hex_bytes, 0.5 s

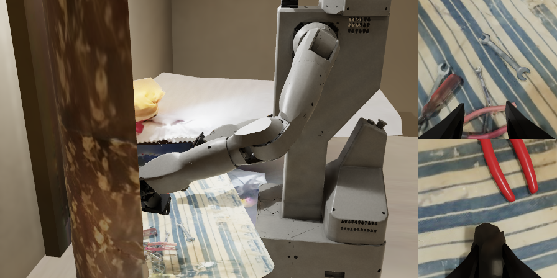R -117 852 1768, -47 88 -1, -2 0 100, 21. L -165 789 1417, 24 79 56, 92 0 -40, 41. Camera 923, 0 34 94, 100 0 0

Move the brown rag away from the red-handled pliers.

657A8C74F7EF7F67FFD1D80080080080080080088C
